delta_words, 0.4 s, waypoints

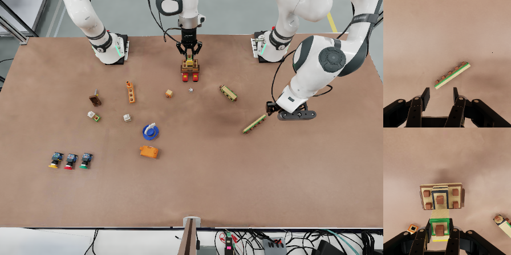R -29 783 690, -1 97 -26, 100 0 -2, 32. L 361 725 323, -1 100 0, -100 -1 -2, 46. Camera 928, -2 94 33, 100 2 0

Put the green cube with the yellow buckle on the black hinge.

R left 1 down 5 tipaway 0 close 31 L right 0 close 1
